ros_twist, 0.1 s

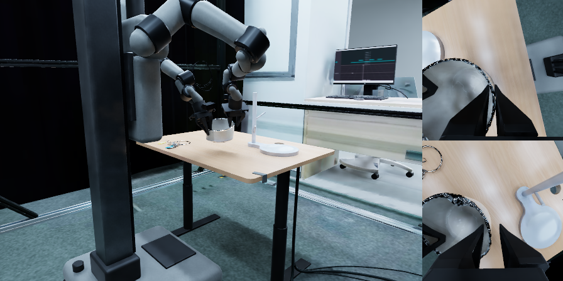R 386 -80 124, 27 33 -91, 86 -50 8, 30. L 276 -45 97, 8 -43 -90, -95 23 -20, 10. Camera -503 -929 316, 65 73 -21, 75 -67 0

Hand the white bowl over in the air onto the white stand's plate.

right_twist: {linear: {x: -0.004, y: 0.002, z: -0.002}, angular: {x: 0.00, y: 0.00, z: 0.00}}
right_gripper: {position: 0.000}
left_twist: {linear: {x: 0.000, y: 0.000, z: 0.000}, angular: {x: 0.00, y: 0.00, z: 0.00}}
left_gripper: {position: 0.000}
